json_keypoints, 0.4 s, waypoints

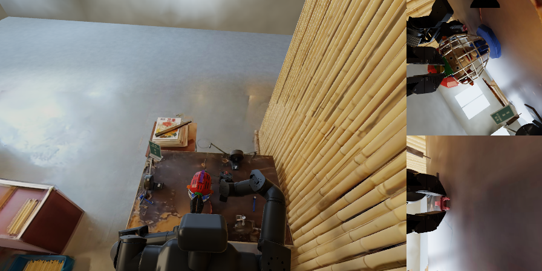R 625 -165 18, 71 -15 -69, 20 98 0, 34. L 368 27 169, 99 -7 -13, 13 83 54, 18. Camera -99 -3 1261, 66 1 -75, 5 -100 2
{"right": {"points": [540.4, -147.0, 101.5, 619.8, -190.9, 18.5, 630.6, -138.3, 18.4]}, "left": {"points": [249.2, 35.0, 184.4, 370.3, 42.5, 179.1, 365.6, 11.2, 159.0]}}

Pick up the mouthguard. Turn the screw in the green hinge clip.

{"right": {"points": [541.3, -148.6, 127.2, 623.9, -176.0, 44.1, 628.0, -156.4, 44.0]}, "left": {"points": [249.3, 35.0, 184.2, 371.4, 49.1, 183.3, 364.7, 5.0, 154.6]}}
